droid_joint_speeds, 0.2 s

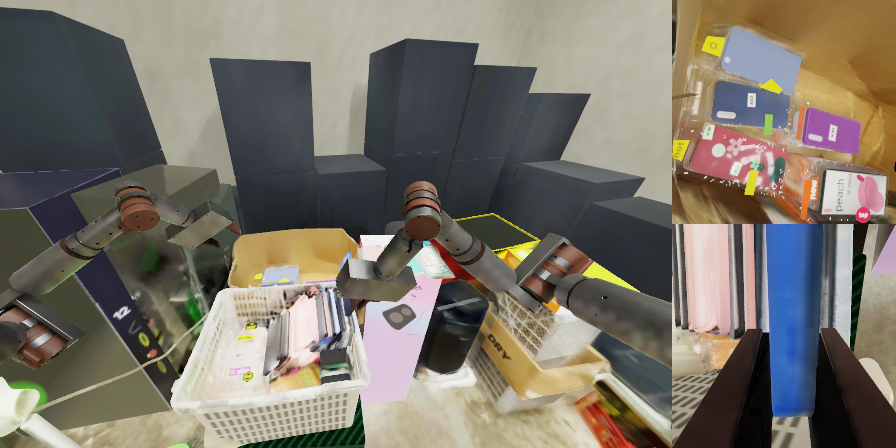R joints -20 80 44 -99 56 109 72, 537 -53 983, 28 30 -91, 15 -95 -26, 9. L joints -138 -52 125 -108 -42 85 -79, 769 351 1022, 60 -27 -75, 25 -83 50, 72. Torso joints 426. Base. Camera 147 -1 1416, 87 0 -49, 0 -100 0

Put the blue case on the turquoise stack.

[0.08, -0.33, 0.38, 0.79, 0.49, 0.08, -0.89, 0.97, 0.00, 0.00, 0.00, 0.00, 0.00, 0.00, 0.00, 0.01, 0.000, 0.000, 0.000, 0.00]
